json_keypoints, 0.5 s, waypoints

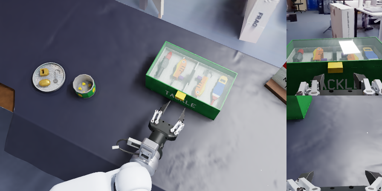R 314 -228 47, 78 4 -63, -2 -100 -9, 90. L 526 20 104, 95 -11 -31, -11 -99 0, 52. Camera 170 -13 1026, 35 15 -92, 38 -92 0
{"right": {"points": [220.4, -232.8, 121.9, 314.7, -173.0, 51.6, 312.6, -282.3, 41.4]}, "left": {"points": [412.4, 33.0, 140.8, 521.9, -15.7, 103.9, 529.9, 56.2, 103.7]}}

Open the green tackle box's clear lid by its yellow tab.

{"left": {"points": [451.8, 33.7, 128.9, 561.5, -13.3, 92.3, 569.2, 54.8, 92.2]}}
